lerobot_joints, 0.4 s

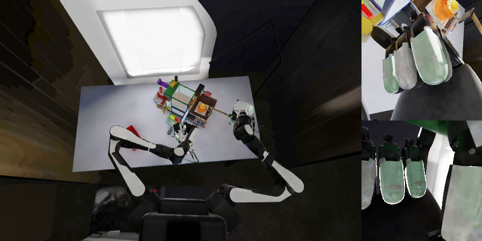R joints 13 -31 32 -60 -67 2, 395 -269 226, 31 60 -74, -90 43 -3, 18, tips 45 99 72, 49 54 77, 24 79 11, 36 79 -5, 51 78 -21. L joints 16 -87 27 75 73 59, 340 29 179, 49 52 -70, 53 -82 -24, 14, tips 20 -96 66, 22 -53 69, 16 -78 7, 32 -76 -5, 50 -74 -17. Camera 6 18 1191, 35 0 -94, 1 -100 1
{"right_j1.pos": 13.1, "right_j2.pos": -31.4, "right_j3.pos": 31.6, "right_j4.pos": -60.1, "right_j5.pos": -67.5, "right_j6.pos": 1.8, "right_grip.pos": 19, "right_thumb_x.pos": 45.0, "right_thumb_y.pos": 99.1, "right_thumb_z.pos": 72.4, "right_index_x.pos": 49.1, "right_index_y.pos": 54.0, "right_index_z.pos": 76.8, "right_middle_x.pos": 24.3, "right_middle_y.pos": 79.0, "right_middle_z.pos": 10.8, "right_ring_x.pos": 36.1, "right_ring_y.pos": 79.0, "right_ring_z.pos": -5.5, "right_little_x.pos": 50.8, "right_little_y.pos": 77.7, "right_little_z.pos": -20.7, "left_j1.pos": 16.4, "left_j2.pos": -86.9, "left_j3.pos": 26.5, "left_j4.pos": 75.0, "left_j5.pos": 73.3, "left_j6.pos": 59.2, "left_grip.pos": 15, "left_thumb_x.pos": 20.4, "left_thumb_y.pos": -95.9, "left_thumb_z.pos": 66.3, "left_index_x.pos": 21.8, "left_index_y.pos": -52.8, "left_index_z.pos": 68.6, "left_middle_x.pos": 15.9, "left_middle_y.pos": -77.5, "left_middle_z.pos": 7.0, "left_ring_x.pos": 32.4, "left_ring_y.pos": -76.5, "left_ring_z.pos": -5.2, "left_little_x.pos": 49.6, "left_little_y.pos": -74.3, "left_little_z.pos": -17.3}

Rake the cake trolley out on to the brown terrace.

{"right_j1.pos": 14.8, "right_j2.pos": -30.3, "right_j3.pos": 32.6, "right_j4.pos": -59.2, "right_j5.pos": -66.9, "right_j6.pos": 0.1, "right_grip.pos": 0, "right_thumb_x.pos": 45.0, "right_thumb_y.pos": 99.1, "right_thumb_z.pos": 72.3, "right_index_x.pos": 49.1, "right_index_y.pos": 54.1, "right_index_z.pos": 76.7, "right_middle_x.pos": 24.3, "right_middle_y.pos": 79.0, "right_middle_z.pos": 10.8, "right_ring_x.pos": 36.1, "right_ring_y.pos": 79.0, "right_ring_z.pos": -5.4, "right_little_x.pos": 50.8, "right_little_y.pos": 77.7, "right_little_z.pos": -20.7, "left_j1.pos": 15.8, "left_j2.pos": -86.9, "left_j3.pos": 27.9, "left_j4.pos": 73.8, "left_j5.pos": 73.2, "left_j6.pos": 60.2, "left_grip.pos": 0, "left_thumb_x.pos": 20.5, "left_thumb_y.pos": -96.2, "left_thumb_z.pos": 66.3, "left_index_x.pos": 21.8, "left_index_y.pos": -52.8, "left_index_z.pos": 68.6, "left_middle_x.pos": 15.9, "left_middle_y.pos": -77.5, "left_middle_z.pos": 7.1, "left_ring_x.pos": 32.4, "left_ring_y.pos": -76.5, "left_ring_z.pos": -5.2, "left_little_x.pos": 49.6, "left_little_y.pos": -74.3, "left_little_z.pos": -17.4}
